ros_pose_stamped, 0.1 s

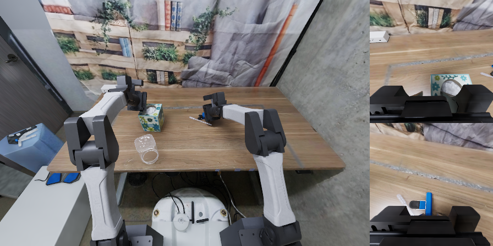R 597 -142 13, 70 20 -68, 26 -97 -1, 37. L 585 258 123, 72 -11 -69, -15 -99 0, 50. Camera -16 33 627, 69 -2 -72, -5 -100 -1
right_pose: {position: {x: 0.5974, y: -0.1421, z: 0.0129}, orientation: {x: -0.910, y: -0.119, z: -0.394, w: 0.056}}
right_gripper: {position: 0.0370}
left_pose: {position: {x: 0.5855, y: 0.2583, z: 0.1230}, orientation: {x: 0.916, y: -0.066, z: 0.395, w: 0.031}}
left_gripper: {position: 0.0497}

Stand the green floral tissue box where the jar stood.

right_pose: {position: {x: 0.5982, y: -0.1420, z: 0.0048}, orientation: {x: -0.912, y: -0.115, z: -0.389, w: 0.055}}
right_gripper: {position: 0.0254}
left_pose: {position: {x: 0.5890, y: 0.2543, z: 0.1220}, orientation: {x: 0.916, y: -0.066, z: 0.395, w: 0.031}}
left_gripper: {position: 0.0386}
